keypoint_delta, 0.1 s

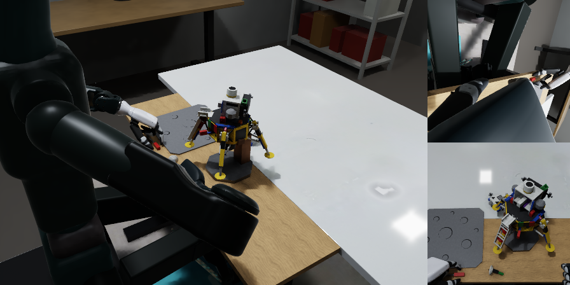R -114 664 710, -44 71 55, -48 -70 52, 29, tips -29 56 214, -22 102 208, -28 67 143, -46 80 131, -69 90 130. L -207 739 1008, 46 72 -52, 84 -17 51, 27, tips 7 70 218, 1 117 214, 16 74 153, 34 84 140, 58 94 142. Camera 747, 0 58 81, 100 1 0

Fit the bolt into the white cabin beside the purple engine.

R500500500502504497498497502t500501500i500500500m500500500 L500501499505497504494500497i500499500
